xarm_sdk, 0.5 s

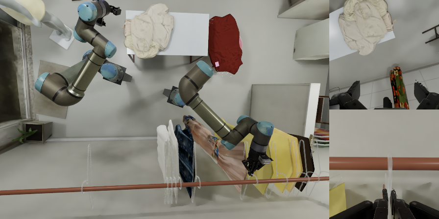R -259 -728 1037, -91 -32 -27, -33 94 0, 7. L 374 355 785, 51 -2 -86, 3 100 -1, 88. Camera 4 -11 1910, -10 -14 -99, 35 -93 9
right.set_servo_cartesian([-259.3, -728.1, 1037.0, -179.0, -74.5, -161.8])
right.set_gripper_position(66)
left.set_servo_cartesian([374.2, 355.1, 784.9, -179.6, 30.9, 178.5])
left.set_gripper_position(850)

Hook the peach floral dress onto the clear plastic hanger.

right.set_servo_cartesian([-258.7, -728.0, 1052.0, -179.3, -74.4, -161.5])
right.set_gripper_position(0)
